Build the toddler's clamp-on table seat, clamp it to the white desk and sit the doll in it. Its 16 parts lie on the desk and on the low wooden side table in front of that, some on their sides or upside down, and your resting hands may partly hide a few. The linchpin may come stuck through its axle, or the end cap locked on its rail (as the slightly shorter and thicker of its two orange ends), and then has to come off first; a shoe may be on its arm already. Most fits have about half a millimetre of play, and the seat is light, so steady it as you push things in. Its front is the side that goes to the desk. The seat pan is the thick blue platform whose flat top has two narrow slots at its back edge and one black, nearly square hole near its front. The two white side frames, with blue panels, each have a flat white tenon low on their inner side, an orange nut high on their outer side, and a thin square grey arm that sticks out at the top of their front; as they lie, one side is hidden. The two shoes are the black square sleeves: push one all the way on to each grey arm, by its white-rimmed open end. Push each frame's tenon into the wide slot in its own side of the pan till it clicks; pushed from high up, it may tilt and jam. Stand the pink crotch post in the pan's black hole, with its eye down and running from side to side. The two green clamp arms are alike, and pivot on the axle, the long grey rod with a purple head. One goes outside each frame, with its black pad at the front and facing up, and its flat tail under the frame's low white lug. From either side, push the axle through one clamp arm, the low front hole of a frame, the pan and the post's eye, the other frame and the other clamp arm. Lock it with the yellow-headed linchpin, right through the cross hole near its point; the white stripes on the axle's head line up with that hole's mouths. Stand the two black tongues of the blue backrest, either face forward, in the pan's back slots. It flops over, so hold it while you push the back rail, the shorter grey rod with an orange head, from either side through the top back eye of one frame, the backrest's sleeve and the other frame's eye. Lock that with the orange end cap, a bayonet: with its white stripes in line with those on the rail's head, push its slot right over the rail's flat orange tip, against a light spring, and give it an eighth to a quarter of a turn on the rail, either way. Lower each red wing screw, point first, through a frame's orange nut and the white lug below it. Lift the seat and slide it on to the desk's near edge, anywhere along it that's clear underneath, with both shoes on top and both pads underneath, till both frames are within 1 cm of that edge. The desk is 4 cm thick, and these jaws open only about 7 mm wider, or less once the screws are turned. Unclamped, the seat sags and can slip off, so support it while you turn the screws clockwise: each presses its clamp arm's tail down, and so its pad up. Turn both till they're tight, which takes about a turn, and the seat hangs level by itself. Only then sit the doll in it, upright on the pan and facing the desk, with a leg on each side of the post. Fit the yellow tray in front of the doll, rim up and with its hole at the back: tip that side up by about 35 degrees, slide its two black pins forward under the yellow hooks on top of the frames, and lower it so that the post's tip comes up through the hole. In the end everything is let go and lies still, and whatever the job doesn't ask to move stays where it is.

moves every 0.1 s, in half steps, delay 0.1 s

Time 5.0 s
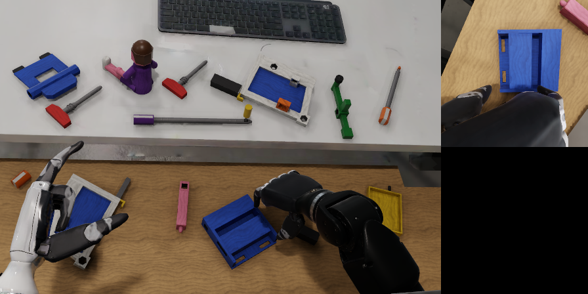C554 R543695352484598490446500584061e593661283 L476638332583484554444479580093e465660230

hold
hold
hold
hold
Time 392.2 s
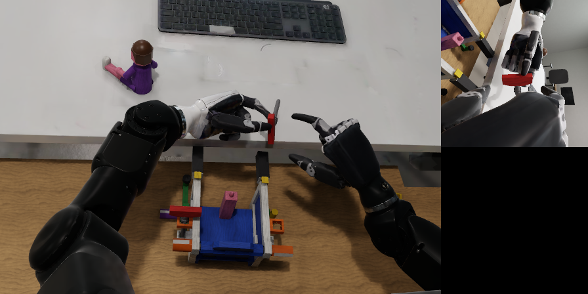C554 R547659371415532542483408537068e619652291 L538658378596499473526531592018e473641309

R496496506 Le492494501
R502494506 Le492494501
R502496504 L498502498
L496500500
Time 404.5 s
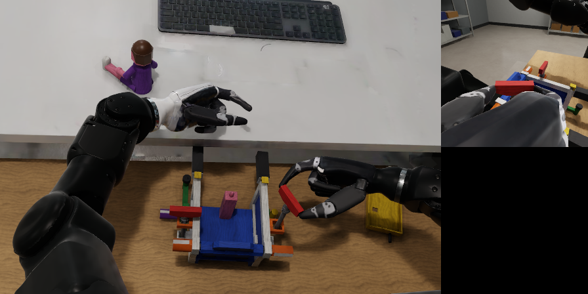C554 R546667346416524452451502587050e634635301 L527658381596499473526530592035e469637312

hold
R500510500
R500522500
R498530498
R498530498
R498530498
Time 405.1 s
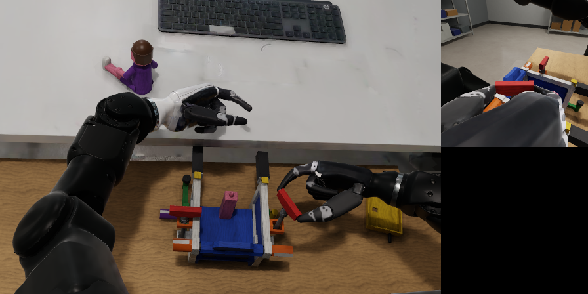C554 R547671347416525452451501587050e633637301 L527658381596499473526530592035e469637312

R498528498
R498518498
R498512498
R500512500
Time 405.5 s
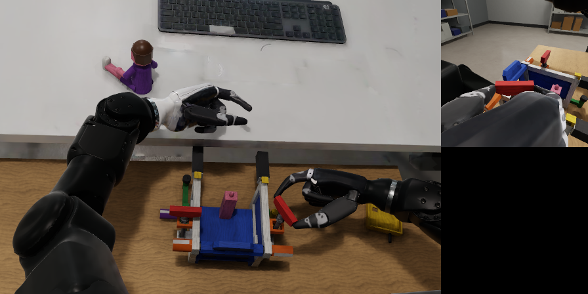C554 R546675346416524452451501587050e631639300 L527658381596499473526530592035e469637312

R500512500
R498510500
R498506500
R498506500
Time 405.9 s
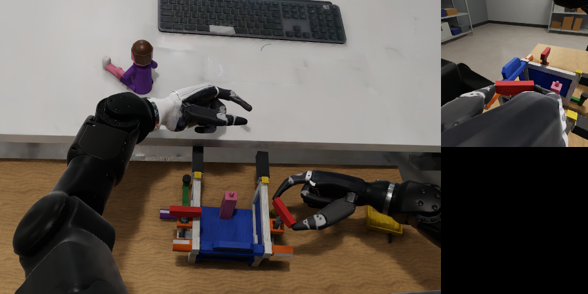C554 R546677346416524452451501587050e630640300 L527658381596499473526530592035e469637312

R500506498e491514491
R500508498e491516489
R498504502
R500506504
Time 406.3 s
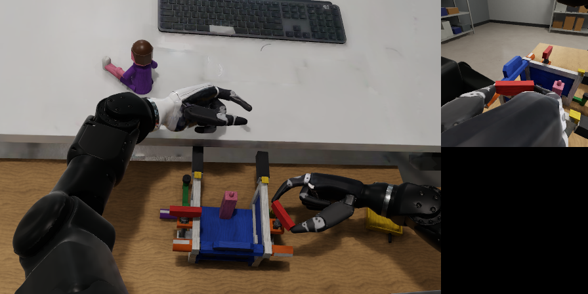C554 R546679346416525451450501587050e629641299 L527658381596499473526530592035e469637312

R500504504
R500504502
R500504502
R500506502
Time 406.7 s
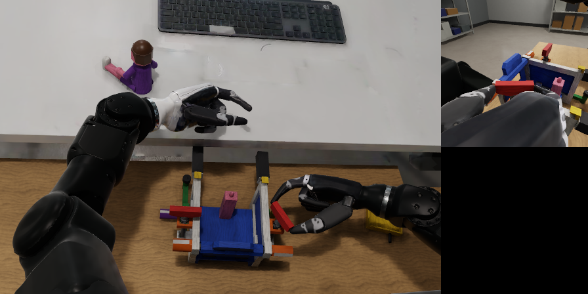C554 R546680346416524452451502587050e628642299 L527658381596499473526530592035e469637312

hold
Re494508494
Re494508494
hold
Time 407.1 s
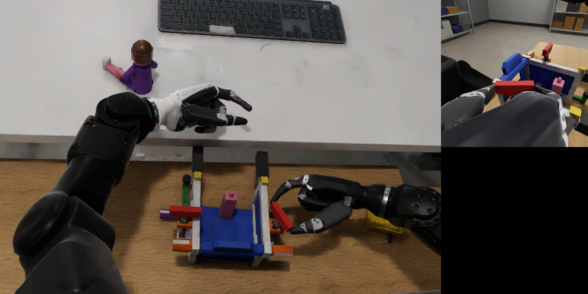C554 R546680346416525451450500587050e627643298 L527658381596499473526530592035e469637312

hold
hold
hold
R500500500498500498514
R500500500498500498511
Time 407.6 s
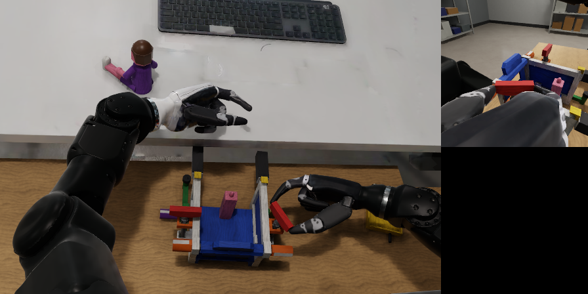C554 R546680346416524452450501587050e627643298 L527658381596499473526530592035e469637312

R500500500500500500507
R502500502
hold
hold
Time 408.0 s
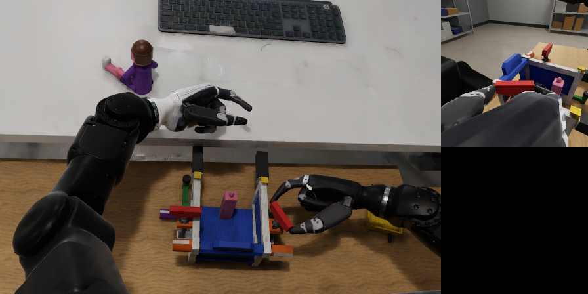C554 R546680346416524451450501587051e627643298 L527658381596499473526530592035e469637312

R500498502500500500510
R502498502500500500510
R512494507500500500506
R523490512
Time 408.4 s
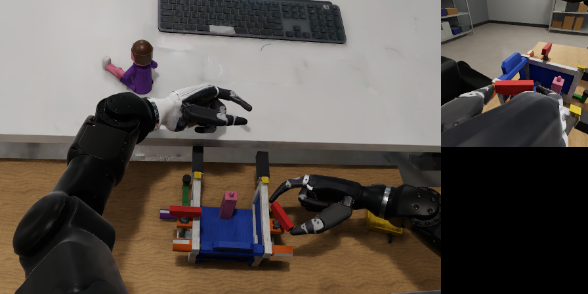C554 R546681346416524451450502587057e627643298 L527658381596499473526530592035e469637312

R527488516
R525486520
R519488515e500500498
R515488513e498504496
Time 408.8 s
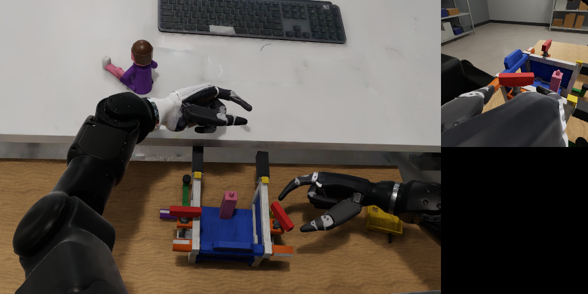C554 R551680348416525451450503587057e628642299 L527658381596499473526530592035e469637312

R513490513
R512496507
R512496505
R510492507
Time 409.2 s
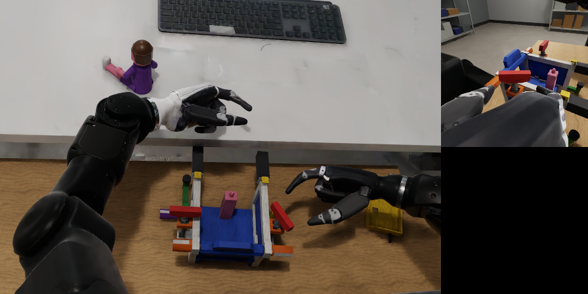C554 R554679350416525451450503587057e628642299 L527658381596499473526530592035e469637312

R506494504
R504494504
R502492502
R500492502
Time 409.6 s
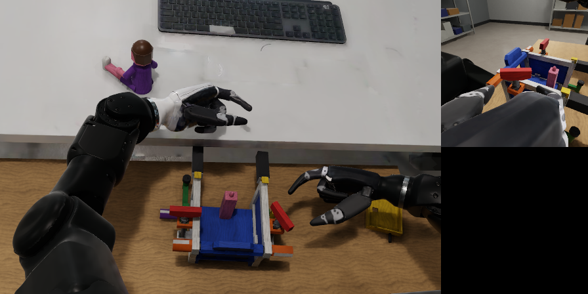C554 R555679351416525451451503587057e628642299 L527658381596499473526530592035e469637312

R500492502
R500494502
R500494502
R498496502
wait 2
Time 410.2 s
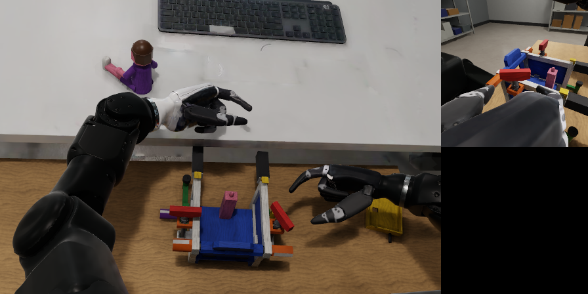C554 R555679351416525452451503587057e629641299 L527658381596499473526530592035e468637311

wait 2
R498504498502504498474 L477486490512502501496
R496508496502508494474 L451472480522502504500
R498510494503508492490 L443472482524502504500
R503514490503506492500 L438488473522500508500
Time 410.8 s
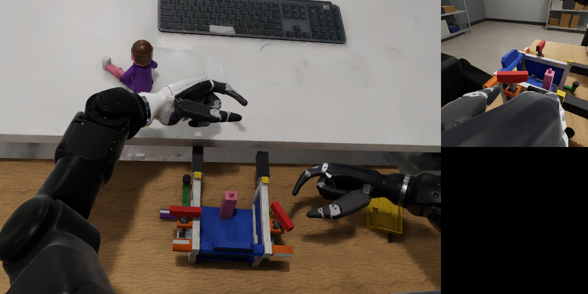C554 R554678351415527454453502588036e629641298 L523653379596502472527521594035e463637309

R503514492503508492500 L436494465521500510500
R503516492503508492500 L434498463519500509500
R503516490503508492500 L433510463517498513500
R501516492501508492500 L437516457517498515500
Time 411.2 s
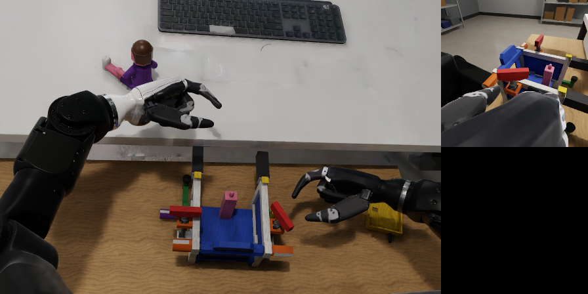C554 R554679351414531459457502590036e631642296 L511651373595512471528509596035e453637302

R501514492501508492500 L439516457515498513500
R501514492503508492500 L443526454511498515500
R501514492505508492500 L447536452511498519500
R501516490503508492500 L453538452511498517500e470514444
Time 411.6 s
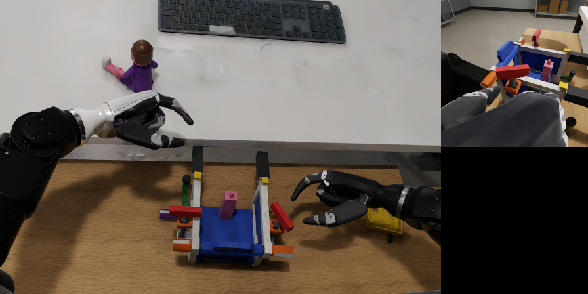C554 R554681350414535464462502593036e633643293 L501654365593524473527502596035e443638293

R501514490503508492500 L461546453507498517500e480520444
R501514492503508492500 L469552452505498516500
R501514492503508492500 L475554452505498514500
R499514492503508492500 L485560461505498512500
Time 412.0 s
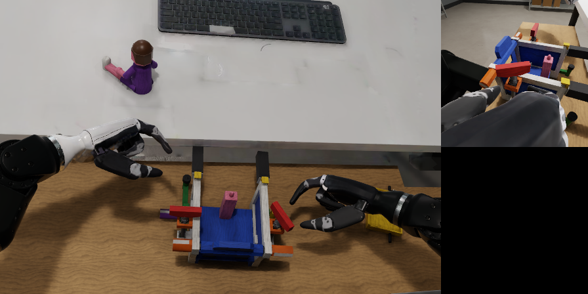C554 R553682349413540470468502595036e633644291 L494662356590537476526500597035e439640284

R499514492503508492500 L497568464503498512500
R499512492503508492500 L504564468501498510500
R499510492502504496500 L508540478
R498508494502504496500 L513530487500500502500e519522487
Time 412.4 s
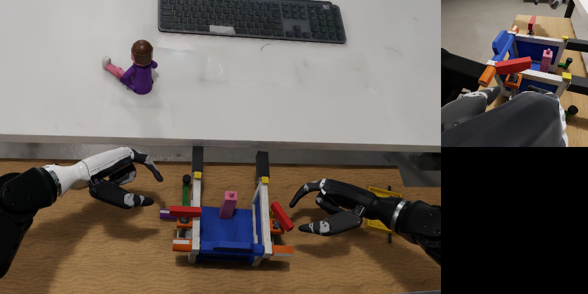C554 R553684348414544474472502596036e634645289 L492674350586545478524500597035e439643277

R500510496500504494500 L517532491e523524490
R498508494500504496500 L521528491500500500500
R498508496 L517528491
R498508496502502498500 L512522495
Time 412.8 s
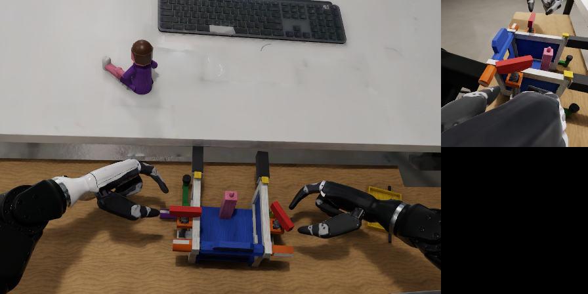C554 R553685348414546476474502597036e634645288 L495679349586547478525500597035e442646276

R500508498 L510518495502498500500
R500508496502504496500 L508516495
R500508496 L508516495
R498506496e504494504 L510516495500500502500
